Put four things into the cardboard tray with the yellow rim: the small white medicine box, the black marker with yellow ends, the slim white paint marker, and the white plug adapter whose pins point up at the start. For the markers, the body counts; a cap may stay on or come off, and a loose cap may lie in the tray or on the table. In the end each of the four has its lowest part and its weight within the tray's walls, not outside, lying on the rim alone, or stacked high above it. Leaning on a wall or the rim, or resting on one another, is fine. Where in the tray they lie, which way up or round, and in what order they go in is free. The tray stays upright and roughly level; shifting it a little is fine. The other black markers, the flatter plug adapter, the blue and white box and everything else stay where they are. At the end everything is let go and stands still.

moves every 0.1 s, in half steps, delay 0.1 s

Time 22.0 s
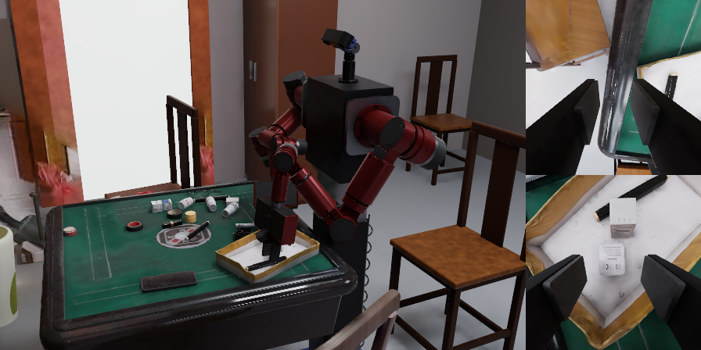C520 R509690655497590457401502511053e496642750 L505683583487599493450500586030e557663592

R470476564514564490500e517522500
R473490560514568492500e533534497
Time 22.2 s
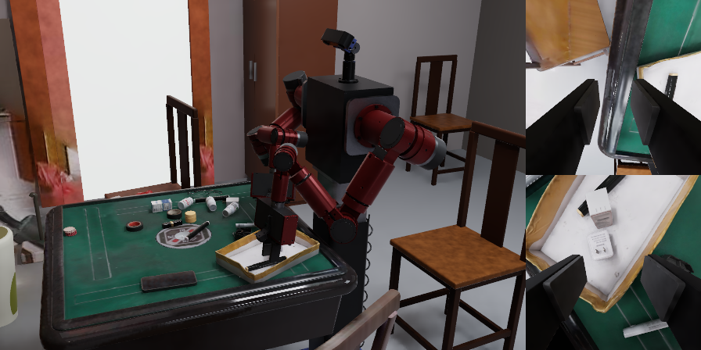C520 R505687662490593464407503535053e497643750 L505683583487599493450500586030e557663592

R485502556512568492500
R480504554508568496500
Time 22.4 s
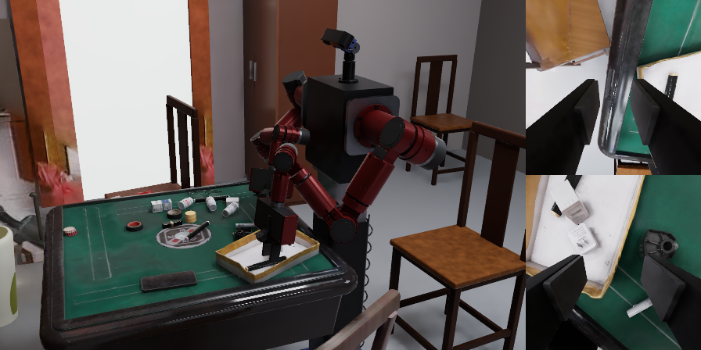C520 R503687669484595472420504559053e500646750 L505683583487599493450500586030e557663592

R477506556506568500500
R477508556506568502500
